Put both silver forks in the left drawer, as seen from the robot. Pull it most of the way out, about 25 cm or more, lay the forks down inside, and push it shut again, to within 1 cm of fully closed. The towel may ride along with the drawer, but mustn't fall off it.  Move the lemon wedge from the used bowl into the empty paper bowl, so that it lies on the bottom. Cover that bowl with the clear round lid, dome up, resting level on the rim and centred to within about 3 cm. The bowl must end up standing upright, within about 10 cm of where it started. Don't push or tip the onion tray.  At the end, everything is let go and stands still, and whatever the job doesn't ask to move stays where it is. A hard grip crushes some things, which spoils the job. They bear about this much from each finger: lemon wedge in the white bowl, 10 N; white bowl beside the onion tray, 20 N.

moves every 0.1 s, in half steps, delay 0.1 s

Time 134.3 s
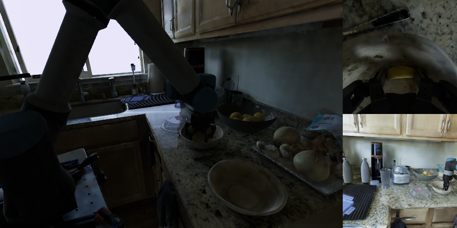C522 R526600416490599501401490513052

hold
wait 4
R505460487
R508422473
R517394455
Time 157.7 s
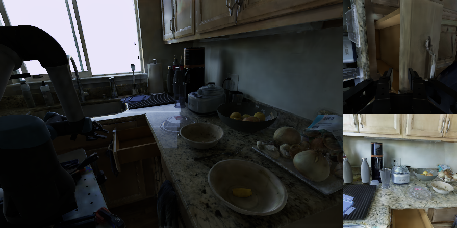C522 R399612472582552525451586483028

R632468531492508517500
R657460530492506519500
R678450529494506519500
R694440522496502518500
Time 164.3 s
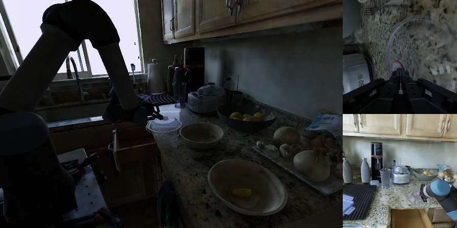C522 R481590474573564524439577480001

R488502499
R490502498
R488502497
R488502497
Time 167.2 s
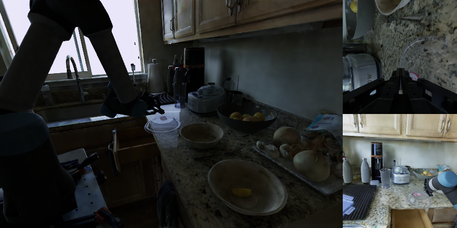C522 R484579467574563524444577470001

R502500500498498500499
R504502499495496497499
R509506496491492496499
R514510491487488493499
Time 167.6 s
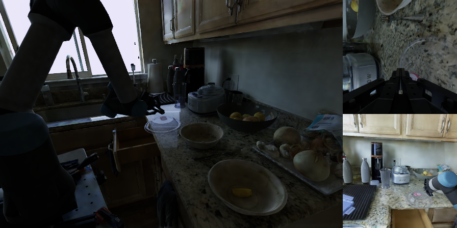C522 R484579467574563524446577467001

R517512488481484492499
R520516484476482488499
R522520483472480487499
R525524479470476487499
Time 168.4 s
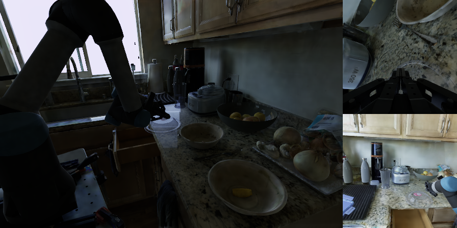C522 R493585460577559525473565429001

R528526467459472482499
R526526467459472482499
R525524465459472482499
R522522466459474482499
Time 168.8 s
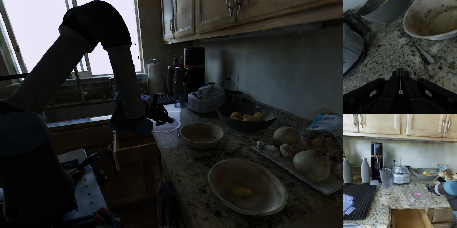C522 R497589454580556524494546411001

R522522466459474482499
R520520468460476485499
R517518469462478485499
R515516471466482486499
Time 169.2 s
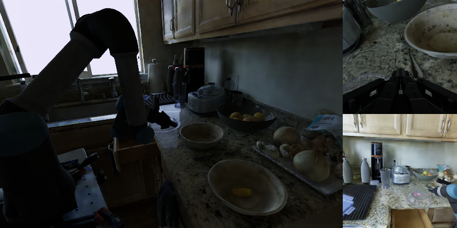C522 R501592448582553523513522403001

R513516472470484487499
R510514476474486490499
R508510481479488493499
R507508487485492494499
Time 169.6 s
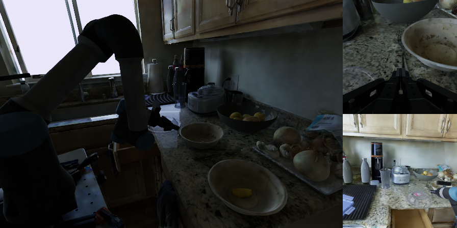C522 R503594444583551522523504403001

R504506491490496498499
R501506494
R500504498
hold
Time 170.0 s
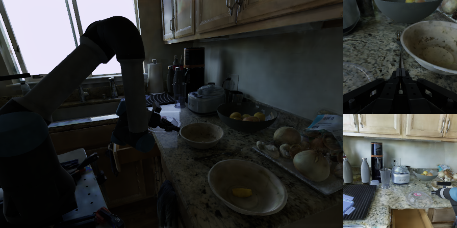C522 R504595443584551521525500403001

hold
hold
R502502499500500500527
R504504499500498500527
R504504501500498500526
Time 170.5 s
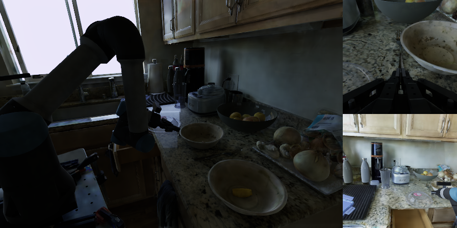C522 R504595443584551521525500403015

R504504501500498500513
R504504501
R504504501
R504504501
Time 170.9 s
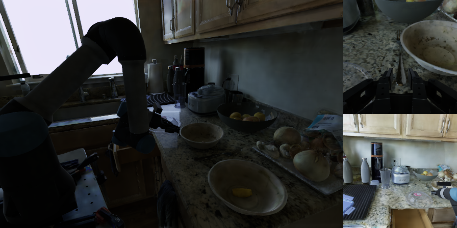C522 R505596443583551522526500403028

R504504501
R504506501
R504504501
R506504501
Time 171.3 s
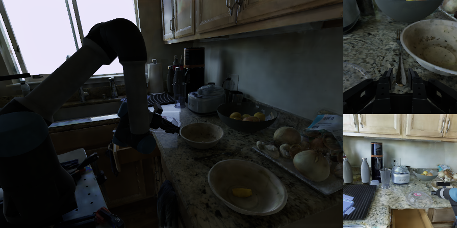C522 R505597443583551522526500403028

R506504501
R505504503
R504504501
R504504501
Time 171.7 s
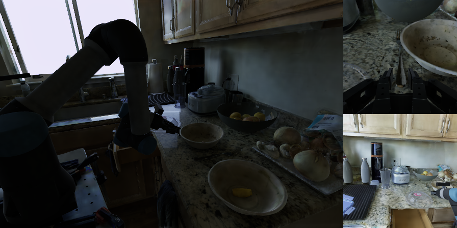C522 R506597443583551522526500403028

R504504501
R504504501
R504504501500498500500
R504506501
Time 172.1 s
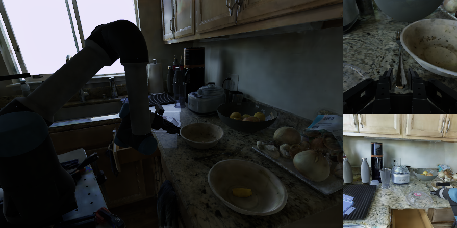C522 R507598443583551522526500403028

R506504501
R506504501
R504504501
R504506501
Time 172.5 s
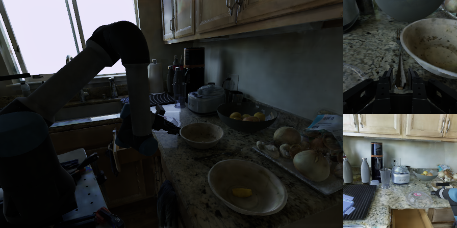C522 R508598444583551523526500404028

R504504501
R506504501
R504504501
R504504501500498500500
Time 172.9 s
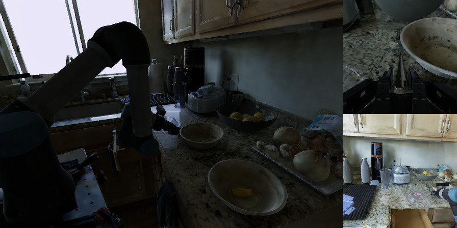C522 R508599444583551523526500404028

R504504501
R504504501
R502504500
hold
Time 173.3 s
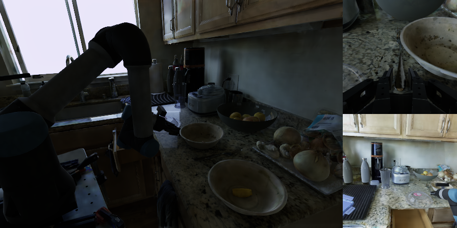C522 R509600444583551523527500404028

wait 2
R504500501
R506500501
R508500502
R505500503
R505500503
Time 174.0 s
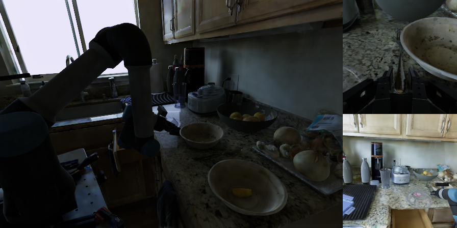C522 R510600444583551523527500404028

R504500501
R506500501
R506500501
R505500503
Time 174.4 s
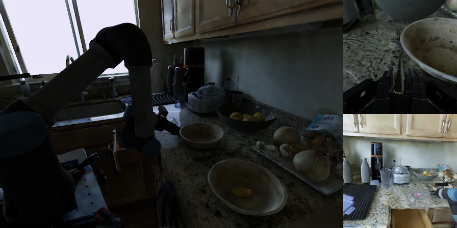C522 R511600444583551523527500404028

R504500501
R506500501
R506500501
R506500501
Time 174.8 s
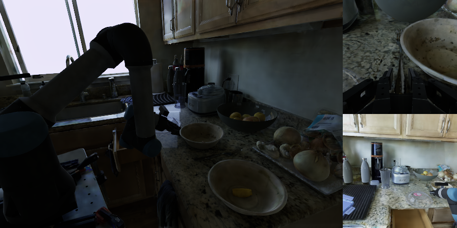C522 R512600445583551523527500404028

hold
hold
hold
hold
R500500502500502500472
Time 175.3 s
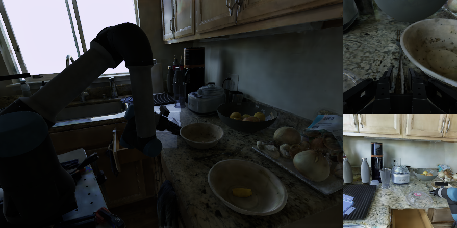C522 R512600445583551523527500404028

R500500502500502500472
R500500500500500500475
R500500500500500500485
R498500500500500500485
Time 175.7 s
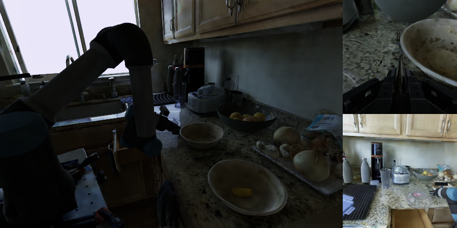C522 R512600445583551523527500404015

R498500500500500500485
hold
hold
hold
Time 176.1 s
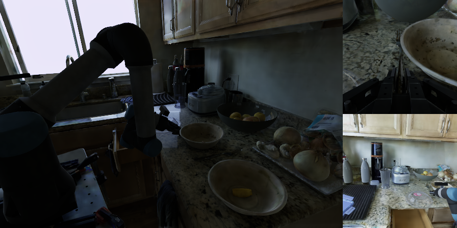C522 R512600445583551523527500404015

hold
R490494498
R481486495
R477488495497500512490
R481492495494500525490
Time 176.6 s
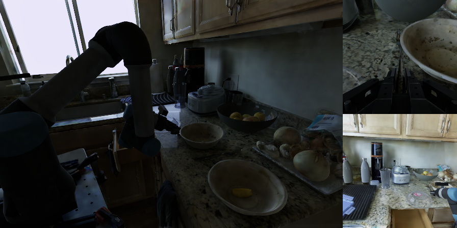C522 R509599444582552523527499404015

R482496496492500535490
R482494496492500535490
R482496496492502535490
R482496496490502535490
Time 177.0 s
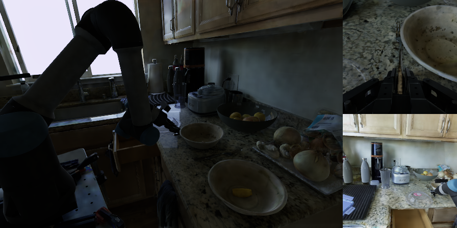C522 R506599443568571519527500404015

R481498495489500537490
R481498494491500537490
R481498494492500535490
R482498496492500535490
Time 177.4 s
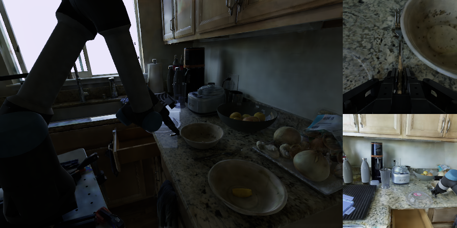C522 R502599442550586513527500404015

R482500496490500535490
R482500496492500535490
R482500496492500535490
R482500496492500535490
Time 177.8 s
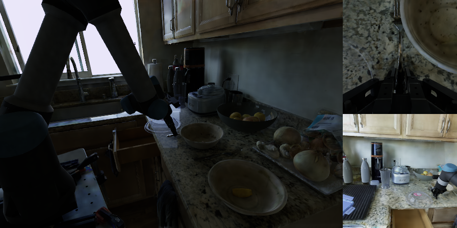C522 R498600441529595508527500404015

R482500496492500535490
R481500495490500535490
R504472526495500523490
R528446558498498510490
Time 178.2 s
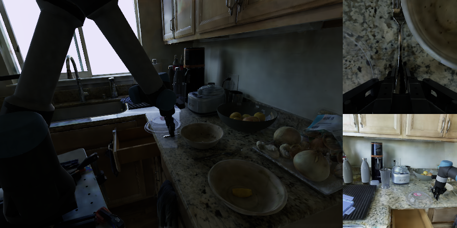C522 R495599441507600502527500404015

R499426559502486500490
R450426540500472498490
R415426521500464498490
R413428521500462498490
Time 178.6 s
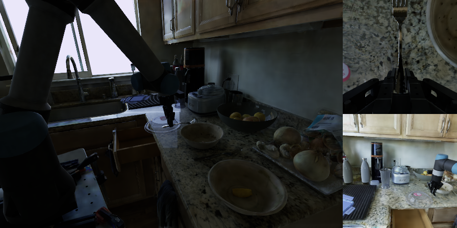C522 R490586449507600503540500408015

R412430519500462500490
R412430519502462500490
R444454512502476500490
R476480505500490500490
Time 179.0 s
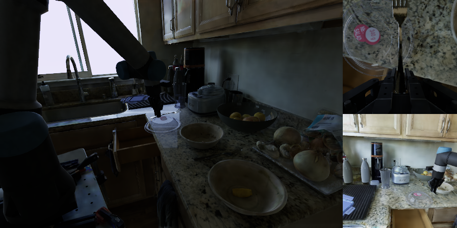C522 R475575452506600505559500419015

hold
hold
hold
hold
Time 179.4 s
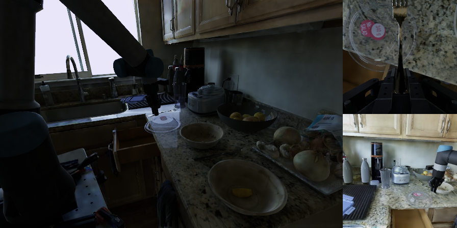C522 R475575452506600504559500419015

R474512516502488500490
R409544549502456500490
R325582581500420500490
R267606584498396500490
R266604561500400500490
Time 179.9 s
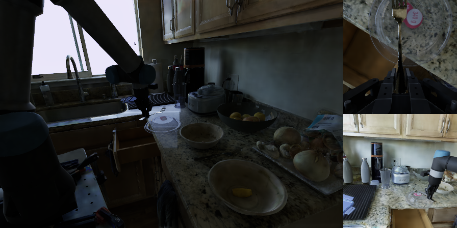C522 R450586464504600507587500450015

R327576530500428500490
R418538510500466500490
R479512501500490500490
hold
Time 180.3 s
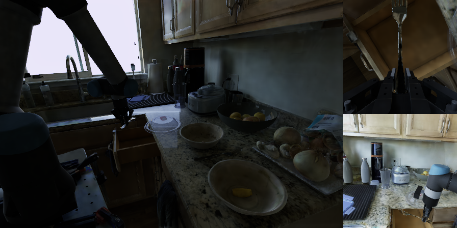C522 R428596468502600508598500480015

hold
hold
hold
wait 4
R505518505
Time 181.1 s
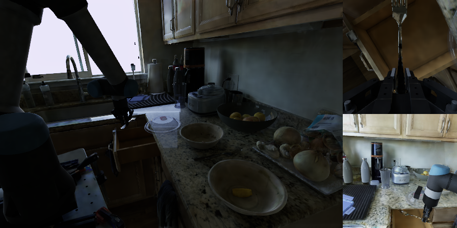C522 R428596468502600509598500480015

R517568516
R533632526
R542684524
R539700511
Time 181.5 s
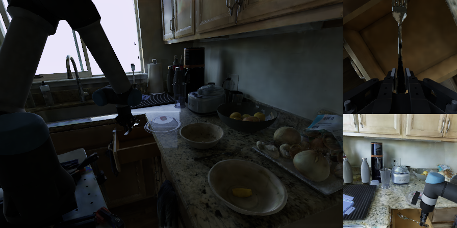C522 R433616471502600508598500480015

R529682499
R516626493
R507558496
R502512500
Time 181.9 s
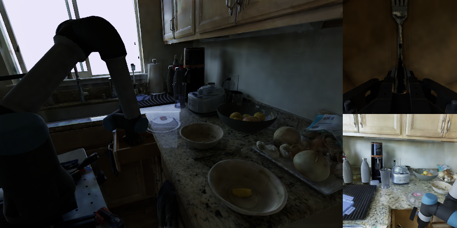C522 R436642470501600508598500480015

R503498503
R501498504
R501498504
R501498504
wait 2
R500498500500500500514
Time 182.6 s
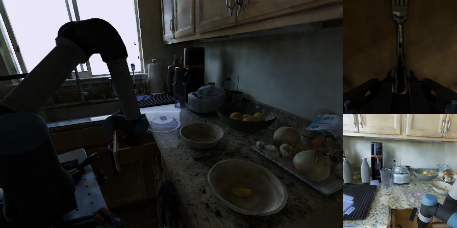C522 R437642470502600508598500480015

R500498500500500500513
R500498500500500500513
R500498500500500500505
hold
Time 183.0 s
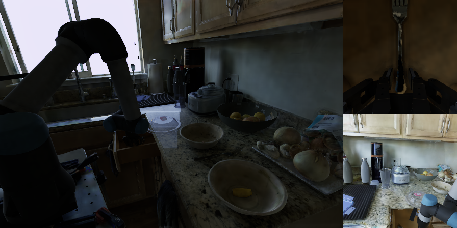C522 R437642470501600508598500480028

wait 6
R485462494499510504500
R469424491499518506500
R450396486500528510500
R440400482499532512500
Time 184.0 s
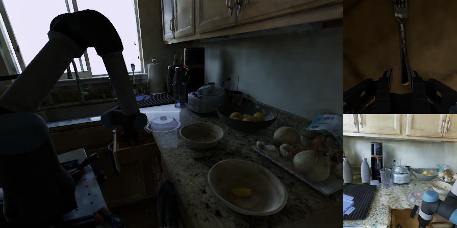C522 R432630469499600508596503471028

R435404479501536515500
R433404480499538514500
R433404480499538514500
R433404480499536514500
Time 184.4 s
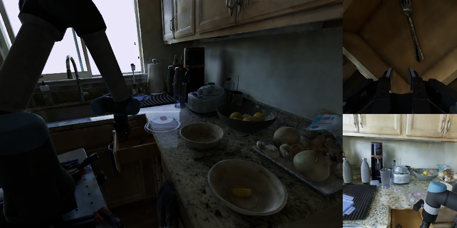C522 R420613465492599508585511449028

R435404479501536515500
R435404479501536515500
R433404478499536514500
R433406480499536514500
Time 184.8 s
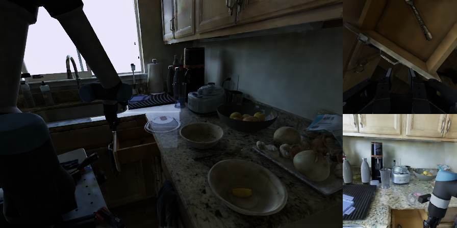C522 R408595461485598511570519431028

R458440488498524508500
R483476494500510502500
hold
hold
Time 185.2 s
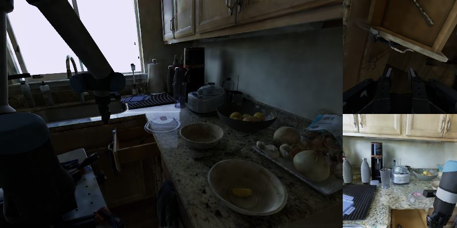C522 R403587460483598512562520424028

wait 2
R510502502
R539500507500504502500
R585496514498506501500
R634494515498510501500
R678490510497512503500
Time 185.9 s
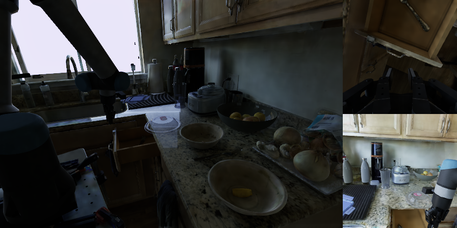C522 R416586462483598512559520422028

R714488496497516505500
R743484478497518505500
R762484450497520505500
R775480420499522506500
